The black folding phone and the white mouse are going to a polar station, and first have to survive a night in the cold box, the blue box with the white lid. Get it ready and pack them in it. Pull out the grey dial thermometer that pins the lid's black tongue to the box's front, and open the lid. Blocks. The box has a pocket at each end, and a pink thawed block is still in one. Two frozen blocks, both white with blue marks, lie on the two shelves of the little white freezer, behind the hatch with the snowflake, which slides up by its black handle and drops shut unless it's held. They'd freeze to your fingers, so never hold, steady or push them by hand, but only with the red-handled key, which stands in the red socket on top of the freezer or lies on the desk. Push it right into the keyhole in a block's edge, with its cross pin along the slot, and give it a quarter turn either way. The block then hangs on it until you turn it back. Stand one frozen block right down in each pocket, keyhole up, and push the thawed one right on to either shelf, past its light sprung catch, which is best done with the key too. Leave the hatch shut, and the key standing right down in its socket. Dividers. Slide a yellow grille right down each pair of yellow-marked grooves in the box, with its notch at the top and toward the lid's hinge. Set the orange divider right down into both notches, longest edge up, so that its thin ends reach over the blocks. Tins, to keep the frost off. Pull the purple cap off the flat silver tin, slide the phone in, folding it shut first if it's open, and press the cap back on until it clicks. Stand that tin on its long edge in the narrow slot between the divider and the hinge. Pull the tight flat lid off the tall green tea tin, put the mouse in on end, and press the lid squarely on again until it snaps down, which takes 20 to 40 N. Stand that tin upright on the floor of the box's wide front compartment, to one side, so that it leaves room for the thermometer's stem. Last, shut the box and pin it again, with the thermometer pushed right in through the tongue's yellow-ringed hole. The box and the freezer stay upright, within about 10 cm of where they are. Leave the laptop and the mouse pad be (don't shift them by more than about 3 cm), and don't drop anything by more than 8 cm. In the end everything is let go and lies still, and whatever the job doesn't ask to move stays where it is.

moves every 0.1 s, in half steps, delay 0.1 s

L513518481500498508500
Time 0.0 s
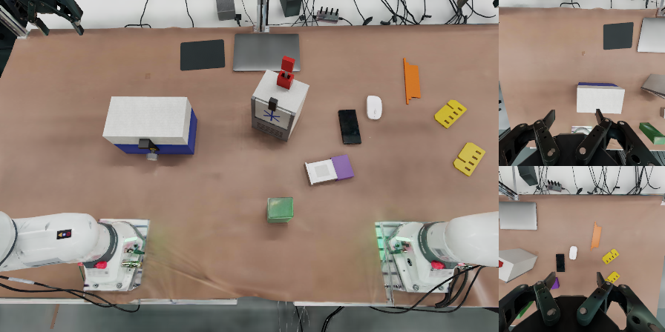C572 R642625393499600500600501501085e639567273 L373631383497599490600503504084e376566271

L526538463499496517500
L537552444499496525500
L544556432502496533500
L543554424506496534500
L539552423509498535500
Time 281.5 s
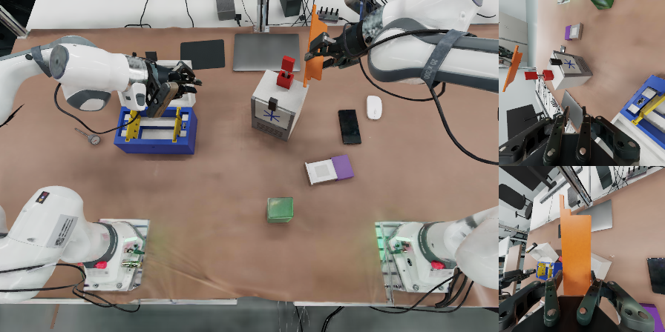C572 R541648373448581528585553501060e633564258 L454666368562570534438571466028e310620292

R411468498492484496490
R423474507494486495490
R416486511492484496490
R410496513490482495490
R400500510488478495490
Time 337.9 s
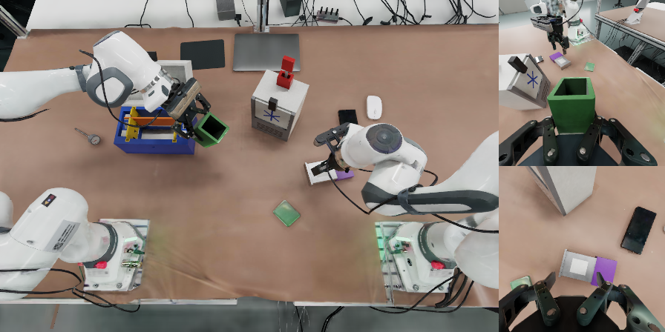C572 R564712316494599514591499542085e628564256 L461684336555578470452500412065e317622304

R544484553509512501500
R546484555509514501500
R549486556511516501500
R559486563513518502500
R547488550511514501500
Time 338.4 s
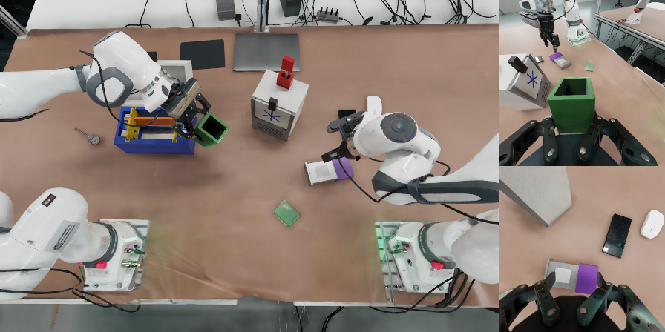C572 R574710327497598520594496534085e630564255 L461684336555578470452500412065e317622304

R549490550509514503500
R550490554511516503500
R559488561511518503500
R546490547509514501500
R546492548509516503500
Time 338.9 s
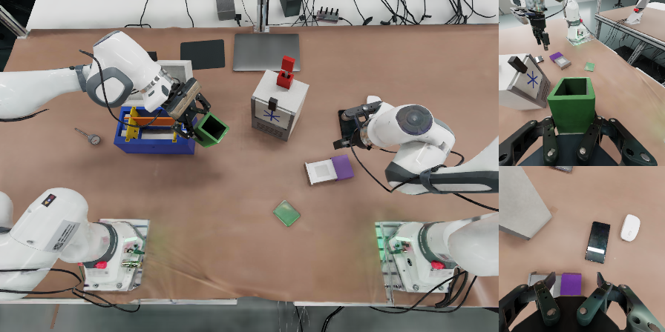C572 R584709336498597526597495525085e631564255 L461684336555578470452500412065e317622304

R548494552509516503500
R557496562509520503500
R540498548506514505500
R539500553506514505500
R539504559504516505500
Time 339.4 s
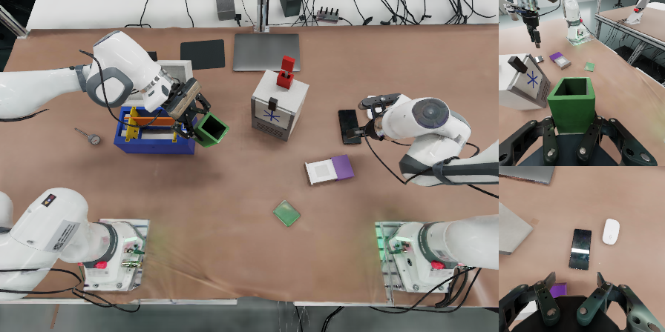C572 R597708346501595531599494513085e632564257 L461684336555578470452500412065e317622304

R547506569504518507500
R530510558502514506500
R530518562500514508500
R531524566499516509500
R541526577499518509500
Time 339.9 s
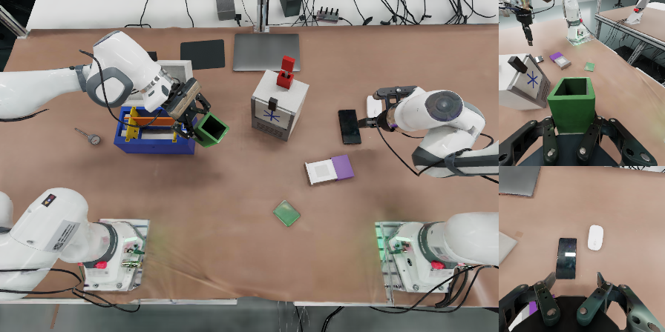C572 R608707354505594535600494502085e633564260 L461684336555578470452500412065e317622304

R526526565499514509500
R530530568497514509500
R535532571497516509500
R542532575497516509500
R533530567497512509500
